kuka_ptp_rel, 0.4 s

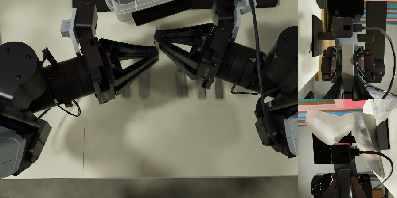R joints 16 83 18 64 -54 90, 270 -13 185, 35 94 -2, -3 -1 -100, 13. L joints -18 77 13 63 51 -90, 243 11 185, 34 -94 -1, 2 -1 100, 13. Camera 10 17 713, 30 -1 -95, 1 -100 2

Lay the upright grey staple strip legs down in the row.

R: PTP_REL {A1 -0.09, A2 0.05, A3 0.25, A4 -0.08, A5 -0.10, A6 -0.10}
R: GRIP(35.6)
L: PTP_REL {A1 0.01, A2 0.35, A3 -0.15, A4 0.51, A5 0.00, A6 0.00}
L: GRIP(7.2)
